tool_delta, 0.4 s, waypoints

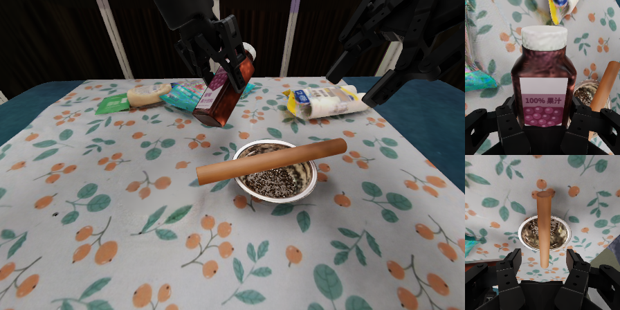R 152 98 236, -50 85 -14, 28 0 -96, 58. L -15 146 340, 41 91 -6, 68 -35 -65, 58. Camera 270, 0 68 73, 100 1 0

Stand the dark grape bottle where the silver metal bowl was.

R504497501499499501500 L435510474488529536460
